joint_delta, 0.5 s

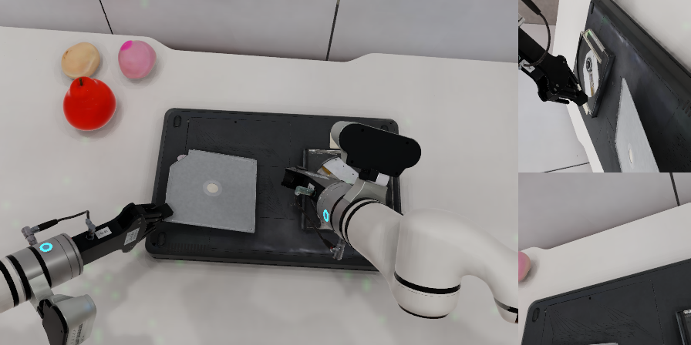R joints 49 100 -151 -88 10 48 107, 426 -21 84, 58 31 -75, 1 -93 -38, 0. L joints -52 -93 60 -67 65 86 -270, 350 164 90, 60 -68 -42, -27 32 -91, 3. Camera 109 16 782, 41 3 -91, 7 -100 0

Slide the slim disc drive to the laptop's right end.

R500500500499500501499500 L531476503557498478480497
